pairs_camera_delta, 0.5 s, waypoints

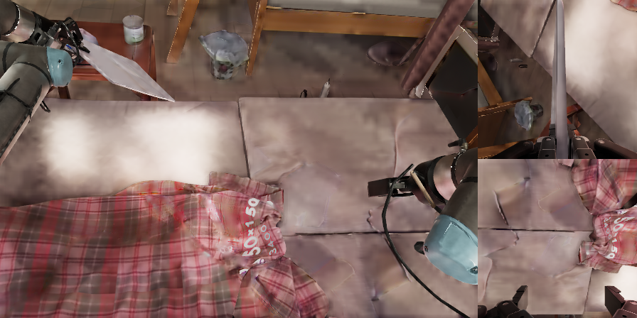R 300 62 750, -18 18 97, -98 2 -18, 87. L -417 -285 1009, 36 7 93, -62 76 18, 14. Camera 993, 13 -62 -77

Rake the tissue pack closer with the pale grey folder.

R: grip=+1 | L: position x=-89 y=-14 z=-67 rotation rx=+14.1 ry=+0.7 rz=-19.4 grip=-14
